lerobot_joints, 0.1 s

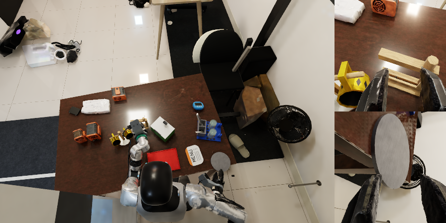R joints 43 -69 27 -22 4 8 -56, 116 -321 42, 85 -32 -41, 22 -49 84, 41. L joints -43 8 0 -20 -47 64 66, 387 145 157, 86 28 -42, 32 -95 1, 37. Camera -32 -31 1135, 46 0 -89, -3 -100 -1
{"right_j1.pos": 43.3, "right_j2.pos": -69.0, "right_j3.pos": 27.0, "right_j4.pos": -21.9, "right_j5.pos": 3.9, "right_j6.pos": 8.5, "right_j7.pos": -56.1, "right_grip.pos": 52, "left_j1.pos": -43.2, "left_j2.pos": 7.9, "left_j3.pos": 0.2, "left_j4.pos": -20.2, "left_j5.pos": -47.4, "left_j6.pos": 64.1, "left_j7.pos": 66.3, "left_grip.pos": 47}

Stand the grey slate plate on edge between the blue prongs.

{"right_j1.pos": 40.7, "right_j2.pos": -62.9, "right_j3.pos": 32.1, "right_j4.pos": -15.9, "right_j5.pos": -4.0, "right_j6.pos": 10.6, "right_j7.pos": -60.2, "right_grip.pos": 51, "left_j1.pos": -49.3, "left_j2.pos": 5.6, "left_j3.pos": -0.6, "left_j4.pos": -10.0, "left_j5.pos": -48.0, "left_j6.pos": 64.9, "left_j7.pos": 64.8, "left_grip.pos": 46}
